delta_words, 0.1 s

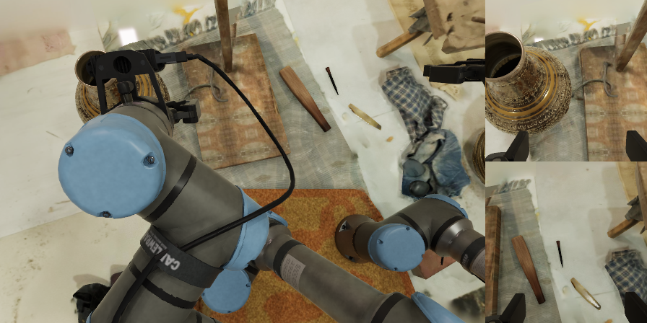R 454 505 268, -7 88 48, 98 -2 18, 88. L -104 502 165, -8 88 47, 98 -1 18, 88. Camera 932, 9 99 14, 100 -10 0

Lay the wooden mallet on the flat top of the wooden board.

R left 4 down 8 away 3 tipnear 1 ccw 1 L left 3 up 1 away 3 tipnear 1
